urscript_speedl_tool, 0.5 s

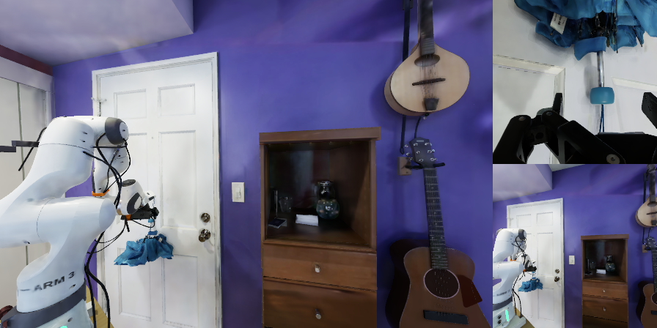R -649 362 1019, -10 77 62, -99 -1 -14, 85. Camera 289, 0 1 100, 100 1 0

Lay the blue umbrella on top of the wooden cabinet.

speedl(in_tool([0.019, 0.016, 0.101, -0.02, 0.00, -0.01]), a=5)
rq_move(149)
